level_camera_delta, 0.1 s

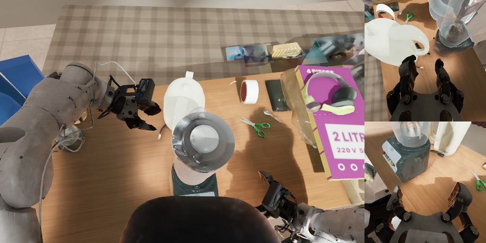R 234 779 166, -77 34 54, 55 -8 83, 120. L -61 686 351, 81 57 -10, -13 0 -99, 46. Camera 869, 3 89 45, 100 -4 0

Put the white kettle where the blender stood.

done
